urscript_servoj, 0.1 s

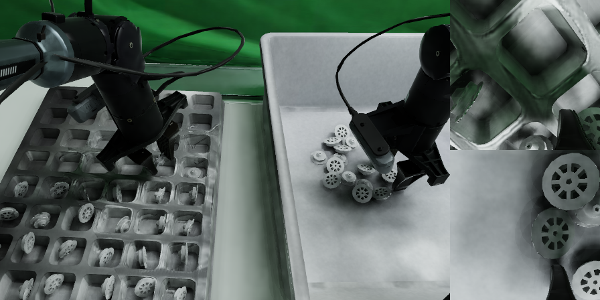R joints 11 122 -92 2 63 -96, 418 -219 27, 0 1 -100, 96 28 0, 42. L joints -19 120 -92 -6 57 -63, 417 137 47, 9 -14 -99, 73 -66 16, 27. Camera 29 33 509, 66 1 -75, 2 -100 1
servoj([0.1913, 2.1220, -1.6125, 0.0308, 1.1000, -1.6741]) # right
rq_move(149) # right
servoj([-0.3378, 2.0977, -1.6033, -0.1091, 0.9986, -1.0976]) # left
rq_move(187) # left

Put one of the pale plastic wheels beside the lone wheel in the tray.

servoj([0.1883, 2.1213, -1.6027, 0.0442, 1.0951, -1.6839]) # right
rq_move(152) # right
rq_move(243) # left
